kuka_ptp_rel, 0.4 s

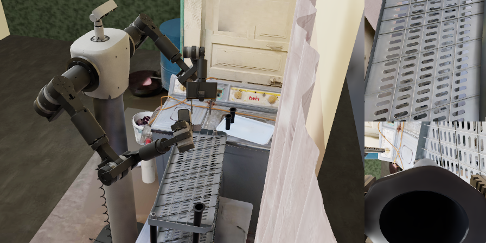R joints -43 76 97 -82 75 127 16, 540 -238 785, -13 78 -61, 28 -56 -78, 51. L joints -141 -98 145 -99 -44 93 -5, 524 -25 740, 17 -54 -83, -95 -30 0, 79. Camera 963 -1469 1715, -29 77 -56, 94 35 0

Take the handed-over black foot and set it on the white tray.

R: PTP_REL {A1 -9.60, A2 11.71, A3 -0.53, A4 4.99, A5 -1.43, A6 -14.05, A7 -2.86}
R: GRIP(10.1)
L: GRIP(80.0)
